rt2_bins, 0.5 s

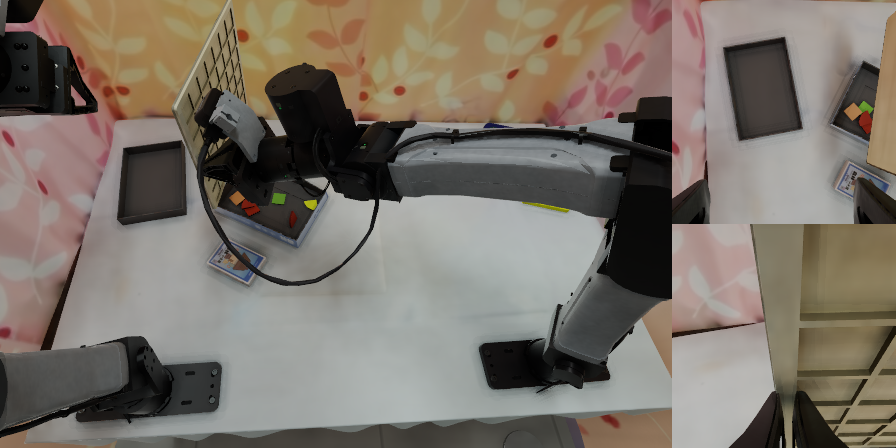R 259 196 207, 19 91 -36, 98 -20 1, 8. L 282 346 305, 49 -3 -87, -2 -100 2, 70. Camera -52 59 595, 48 -7 -87, -7 -100 4

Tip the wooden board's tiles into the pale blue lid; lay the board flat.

0 119 103 138 66 137 127 255 128 128 128 128 128 128 71
